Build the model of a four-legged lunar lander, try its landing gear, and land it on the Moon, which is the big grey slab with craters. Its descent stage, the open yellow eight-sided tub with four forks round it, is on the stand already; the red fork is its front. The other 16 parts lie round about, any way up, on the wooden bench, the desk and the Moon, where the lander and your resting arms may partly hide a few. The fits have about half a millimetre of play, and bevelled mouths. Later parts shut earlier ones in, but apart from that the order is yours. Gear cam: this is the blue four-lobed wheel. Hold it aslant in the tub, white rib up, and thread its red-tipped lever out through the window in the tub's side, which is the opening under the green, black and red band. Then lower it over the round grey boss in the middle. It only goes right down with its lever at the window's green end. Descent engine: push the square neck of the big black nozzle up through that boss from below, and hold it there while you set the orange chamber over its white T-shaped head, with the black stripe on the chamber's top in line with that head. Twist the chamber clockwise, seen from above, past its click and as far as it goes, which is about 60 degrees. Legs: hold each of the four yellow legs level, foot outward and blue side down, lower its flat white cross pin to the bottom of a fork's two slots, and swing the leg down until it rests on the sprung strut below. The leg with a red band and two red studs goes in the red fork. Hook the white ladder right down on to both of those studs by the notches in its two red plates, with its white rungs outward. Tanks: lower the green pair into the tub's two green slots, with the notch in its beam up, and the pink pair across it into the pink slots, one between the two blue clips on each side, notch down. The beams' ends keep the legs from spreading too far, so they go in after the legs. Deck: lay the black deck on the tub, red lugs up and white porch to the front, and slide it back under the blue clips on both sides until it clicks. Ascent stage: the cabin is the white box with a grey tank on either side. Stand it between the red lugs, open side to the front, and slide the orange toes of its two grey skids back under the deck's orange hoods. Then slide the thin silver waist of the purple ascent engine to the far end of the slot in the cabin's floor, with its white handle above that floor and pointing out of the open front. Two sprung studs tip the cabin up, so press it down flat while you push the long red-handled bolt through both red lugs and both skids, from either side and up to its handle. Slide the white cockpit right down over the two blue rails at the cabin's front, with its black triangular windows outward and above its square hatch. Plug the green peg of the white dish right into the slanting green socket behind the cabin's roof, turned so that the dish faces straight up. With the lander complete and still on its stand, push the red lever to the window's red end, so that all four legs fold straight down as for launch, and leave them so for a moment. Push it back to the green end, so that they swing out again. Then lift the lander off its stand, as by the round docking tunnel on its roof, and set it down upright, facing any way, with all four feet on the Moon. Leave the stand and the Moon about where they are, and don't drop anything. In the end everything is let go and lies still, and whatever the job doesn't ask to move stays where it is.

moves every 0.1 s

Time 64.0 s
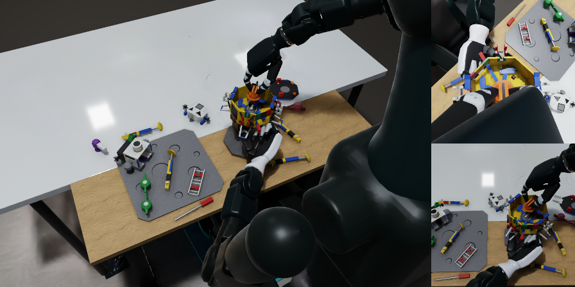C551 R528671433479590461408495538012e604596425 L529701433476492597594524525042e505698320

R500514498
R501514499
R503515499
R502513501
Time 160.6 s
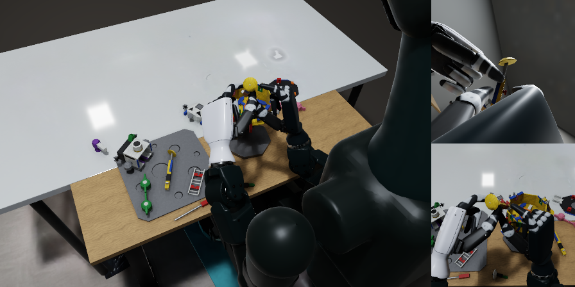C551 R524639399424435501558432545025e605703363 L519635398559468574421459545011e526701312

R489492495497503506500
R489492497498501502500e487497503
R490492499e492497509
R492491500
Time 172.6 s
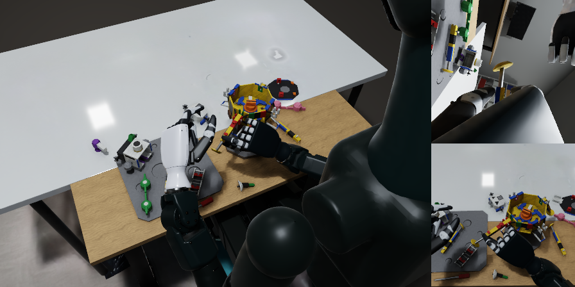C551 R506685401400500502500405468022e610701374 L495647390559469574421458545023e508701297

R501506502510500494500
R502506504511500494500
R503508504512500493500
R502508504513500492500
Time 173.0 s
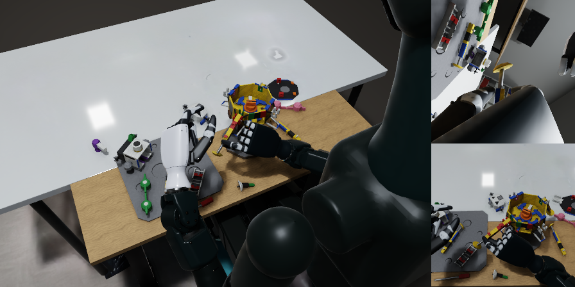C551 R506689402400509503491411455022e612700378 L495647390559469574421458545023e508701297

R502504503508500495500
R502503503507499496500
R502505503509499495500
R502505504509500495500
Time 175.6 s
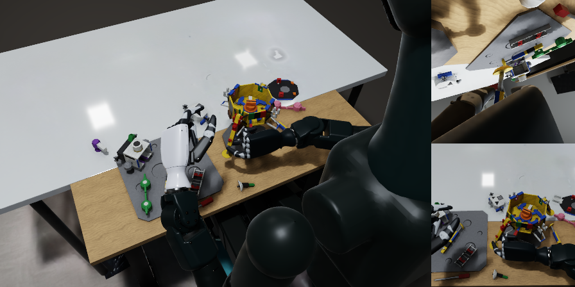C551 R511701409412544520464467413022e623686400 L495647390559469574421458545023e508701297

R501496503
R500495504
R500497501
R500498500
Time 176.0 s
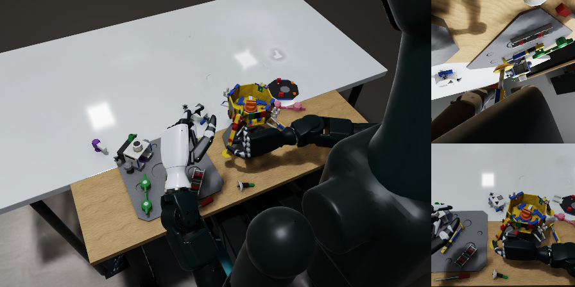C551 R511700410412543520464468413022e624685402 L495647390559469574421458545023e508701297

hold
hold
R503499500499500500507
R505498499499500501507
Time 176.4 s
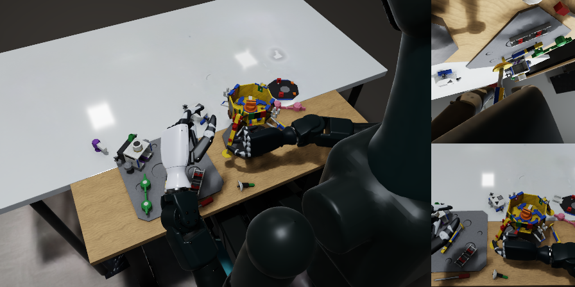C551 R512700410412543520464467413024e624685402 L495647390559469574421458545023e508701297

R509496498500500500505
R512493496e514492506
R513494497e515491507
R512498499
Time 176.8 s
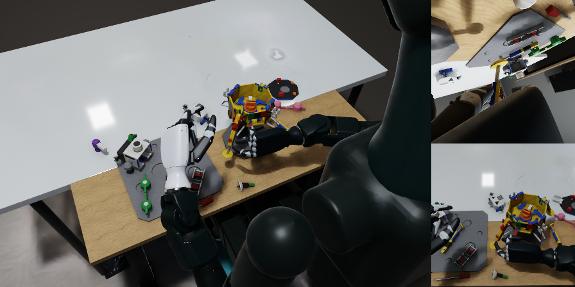C551 R515697408412542520464466413025e628683403 L495647390559469574421458545023e508701297

R510498501
R508499499
R508499498
R508500498
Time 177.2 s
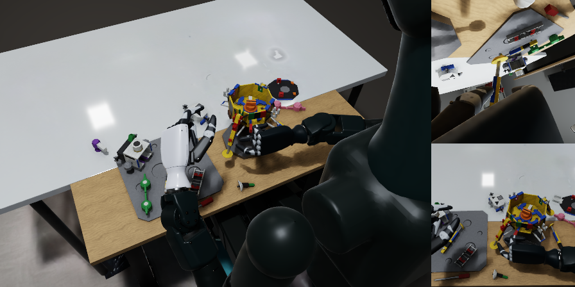C551 R518695407411541520465467412025e631682404 L495647390559469574421458545023e508701297

R506502499e506495504
R503503501e503495504
R502502501
R500499502
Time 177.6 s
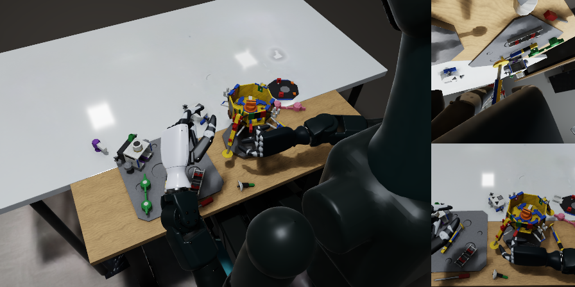C551 R519696407412543520464467413025e632681404 L495647390559469574421458545023e508701297

hold
hold
hold
R498501490494504501523 L496493494
R497502479488509502523 L492486488
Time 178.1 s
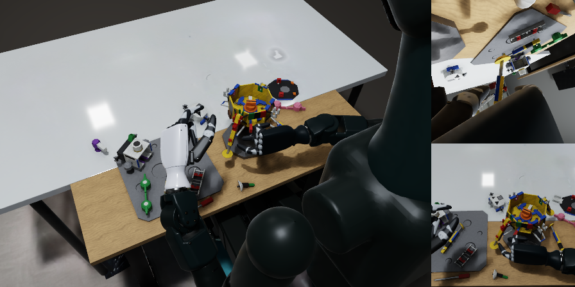C551 R519695408412542524460463416039e632682403 L495645388559468574421459546023e507700296

R497504471484510501514 L491480483
R497507468483509500505 L491479481
R495505474483509500500 L495487487
R493504479483510499500e491515482 L498496495
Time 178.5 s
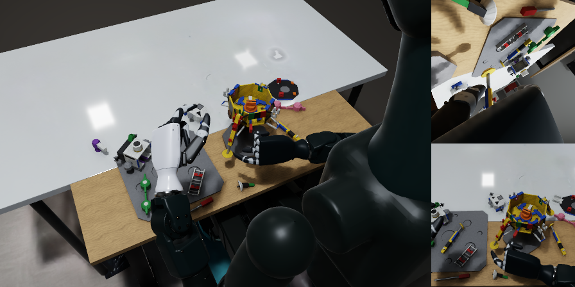C551 R518697400416547527448447433045e631689394 L492638383559469574421457545023e502699293

R491504483483510498500e486511488
R489502485485508497500
R487501488485508497500
R486502488485508496500
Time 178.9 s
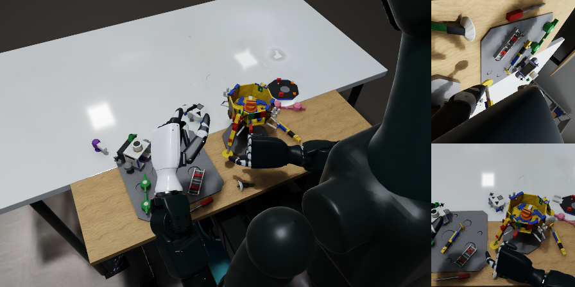C551 R514699397423557528437438454045e625693391 L492638383559469574421457545023e502699293

R485503489485508495500e474502500
R484503489485507494500e472498507
R483499495487507493500
R482497498487508493500
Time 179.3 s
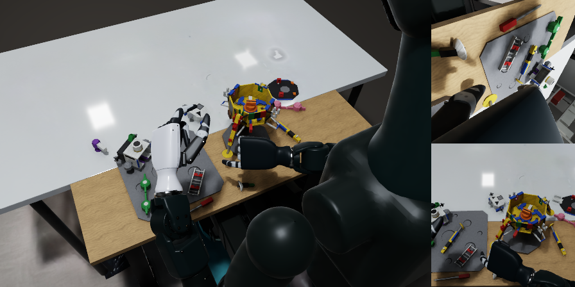C551 R511702395434571523425438477045e616693391 L492638383559469574421458545023e502699293

R481500494487506492500e465492510
R481503491488504491500e464486515
R481501499491504489500
R480500501491504488500
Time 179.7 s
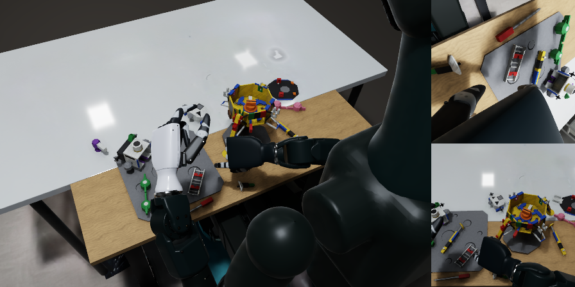C551 R506706394448584513415448495045e603689394 L492638383559469574421458545023e502699293

R479500499490503488500
R478500498490503488500e460476514
R478499502491503487500e459470518
R477496509493504487500
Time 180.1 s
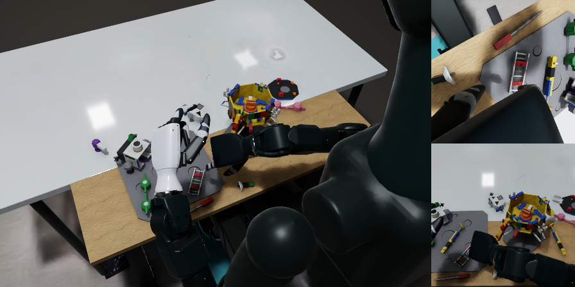C551 R500709394467594501406467507045e590682399 L492638383559469574421458545023e502699293

R475495514494504487500
R474498511494502486500e457460512
R475497512494501487500e460455514
R475491519496501489500
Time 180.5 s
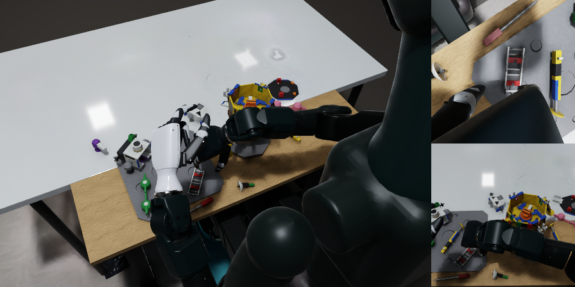C551 R493711399486598490402488515045e576669402 L492638383559469574421458545023e502699293

R482489515499501495500
R485498506499500497500
R488506500497500498500e485481501
R491509500496501497500e487481502
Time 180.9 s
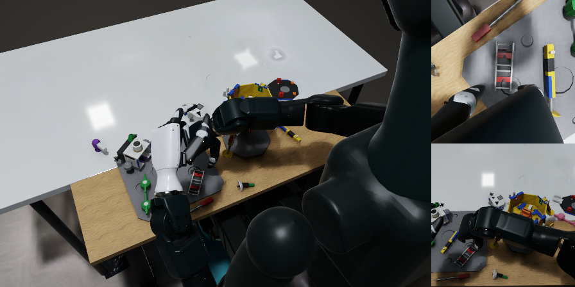C551 R489712400491598485401494516045e569662403 L492638383559469574421458545024e502699293

R493504505
R496503503
R499507498
R500509497
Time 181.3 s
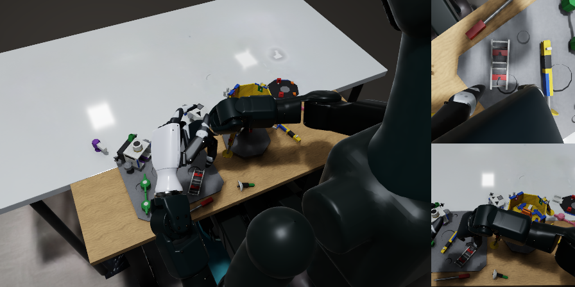C551 R487713402491598485402494517045e568659403 L492638383559469574421458545024e502699293

R500510497e499497501
R501511497e499496502
R500505501
R499500503
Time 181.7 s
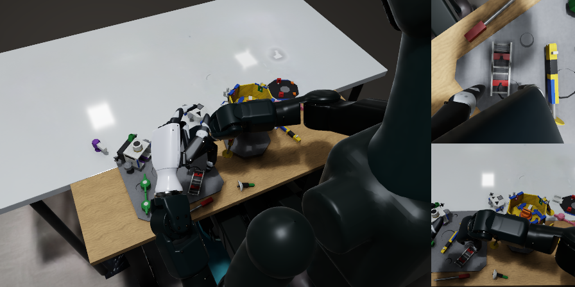C551 R487716400492598485402494516045e567659403 L492638383559469574421458545024e502699293

R500500501
hold
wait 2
R500505500
R500509499500499499500
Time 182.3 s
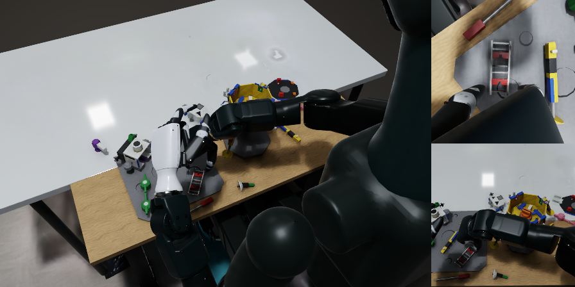C551 R487717401491598485402494517045e567659403 L492638383559469574421458545024e502699293

R501512498
R500511496
R500508495
R500508496e497498499
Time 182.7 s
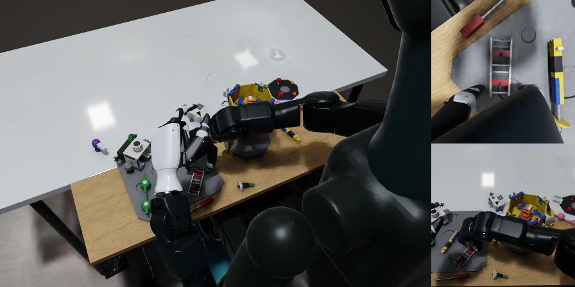C551 R488720401492598485402495517045e567660402 L492638383559469574421458545024e502699293

R499508497e497497499
R498507499
R497505499
R498504497
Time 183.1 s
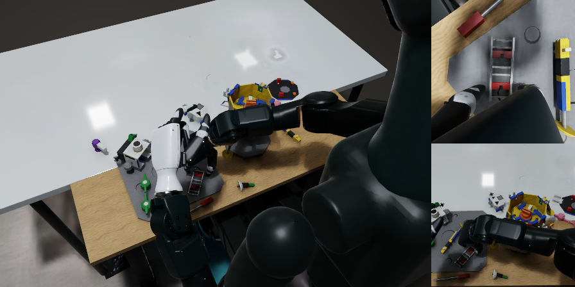C551 R487723401493599485401495516045e566660402 L492638383559469574421458545024e502699293

R499502497
R499501498
R499501498
R500501498
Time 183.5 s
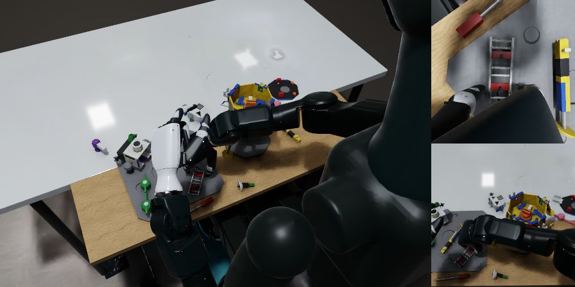C551 R487723401493599485401495516045e566660402 L492638383559469574421458545024e502699293

R500500498
R500500499500500500460
R500501499500500500460
R500501499500500500473
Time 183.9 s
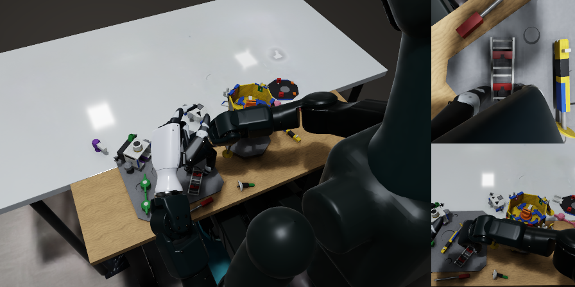C551 R487723401493599485401495516030e566660402 L492638383559469574421458545024e502699293

R500501499500500500475
R500501500500500500475
R500501500500500500475
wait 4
R501489500 L492493502504503496526
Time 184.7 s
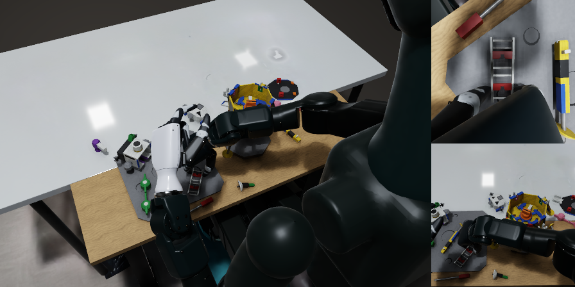C551 R487723400493599485401495516030e566660402 L492638383560468573421458546029e501699294

R502478500499500500490 L485486503507506492526
R504467505496502502490 L479487505507506489515
R507460514494504503490 L478490505507505488505
R507468517495504503490 L482494504505503491500
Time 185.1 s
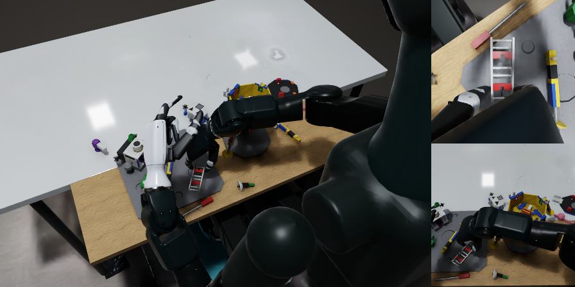C551 R489713399491597478402495517030e569657406 L485635384559453565420467550045e499698298

R510469518495504503490 L484496504503502491500
R513466514493504503490 L484497503502502489500
R513463516493504504490e521481524 L483498504501501489500
R514463517493504504490e521479524 L482500504500500488500
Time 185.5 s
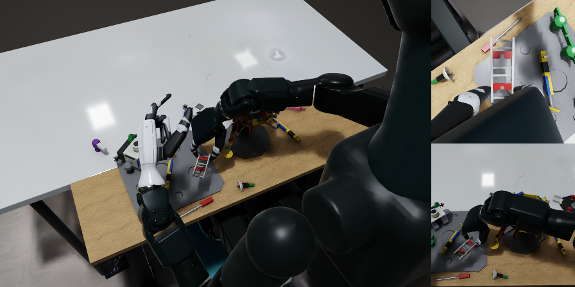C551 R493701401486593467403493522030e576653413 L480635385554444563417478552045e499698300

R513460518493505504490 L482501503499499487500
R512460516492505504490 L483503503499498488500
R510461513490505505490 L487502505498498489500
R509461511489505506490 L489501508498497488500
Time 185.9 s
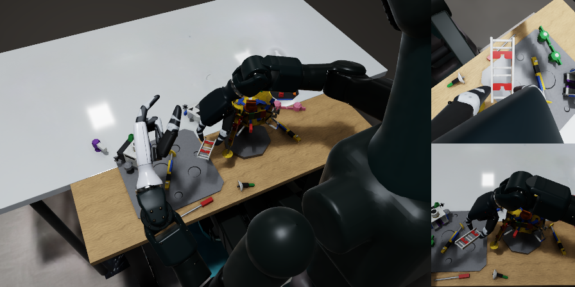C551 R497687403479587455404491528030e582648419 L473637387543438566414495551045e501699301

R507468510491504505490e516483513 L493500507498498491500
R505468509490504505490e514482512 L501493507500499496500
R503462510489505506490 L505488510
R501468510492505505490 L505488508
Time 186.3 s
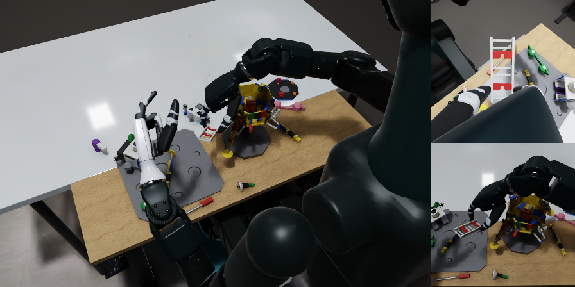C551 R498675405470577443407489534030e587644422 L473635390538437568413501549045e502699304

R502471508491505505490 L503493504e491498499
R501467504486505506490 L500497502e490497493
R500463504484505508490
R499465505485505507490e510494505
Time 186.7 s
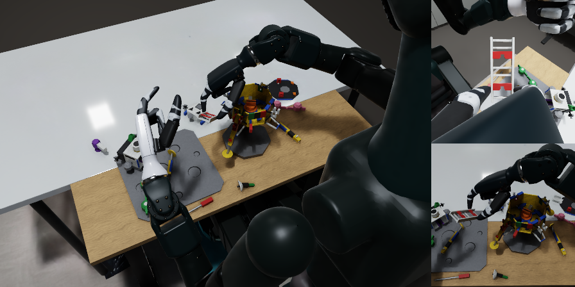C551 R498662404461561431409488541031e590643423 L474634391538436567413500549045e499699304

R497467503484505507490e508495504
R495466503485505508490
R493465502485505509490 Le493498493
R492468500484505509490 Le492498492
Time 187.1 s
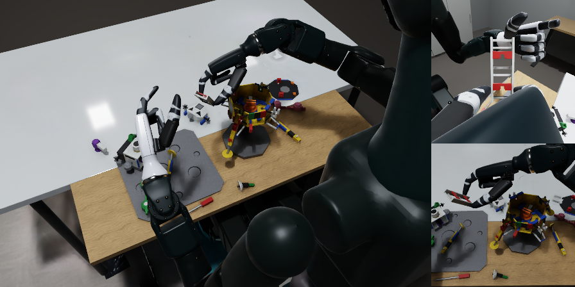C551 R496648405451541423414487549031e591644424 L474633391538436567413500549045e499698303

R491472498484504508490
R489475496484503508490
R484479493483503508490
R480483492483503508490
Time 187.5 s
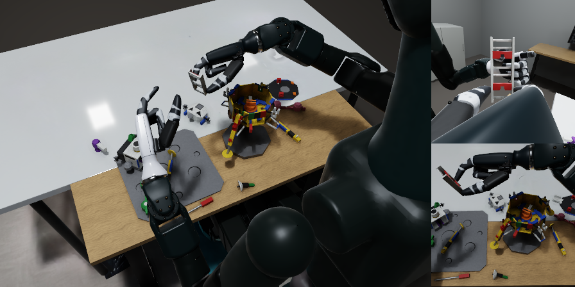C551 R491639404443517420418488556031e589648422 L474633391538436567413500549045e497698302

R486491493489501505490 Le493498493
R486496491492501504490 Le492497493
R485496492492501505490
R485498491492500504490
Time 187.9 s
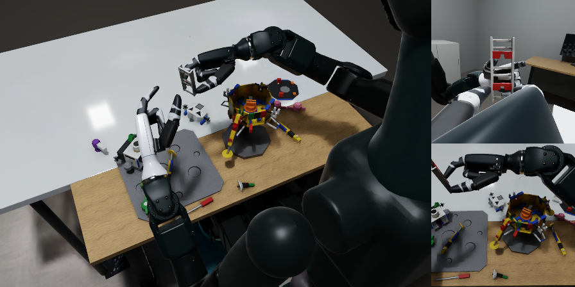C551 R486638402440505420420490559031e585652418 L474633391538436567413500549045e496697300

R487499491493500503490e491505494
R492496494496500503490
R494497496497500502490
R494497497497500502490 Le493497493
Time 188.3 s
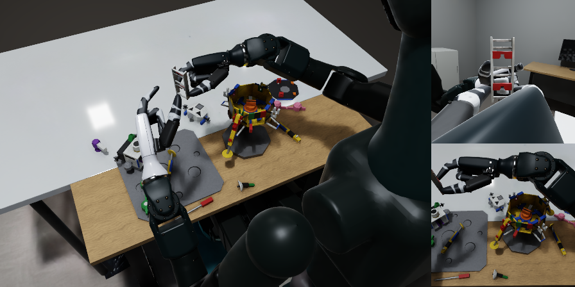C551 R483638400440500420420492560031e583653417 L474633391538436567413500549045e496697300

R493497496496500503490 Le492497493
R493497496496500503490
R493497496496501502490
R494497496497500502490
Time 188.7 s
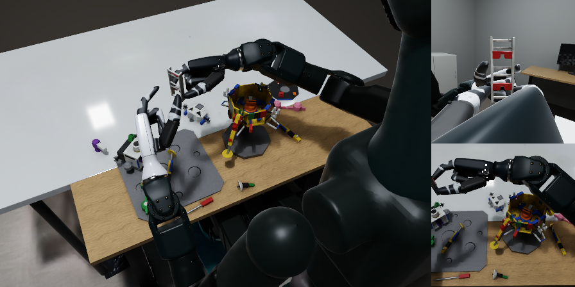C551 R480638398439494421421492561031e581655415 L474633391538436567413500549045e494697299

R497496497
R499496499
R501496500
R501496501
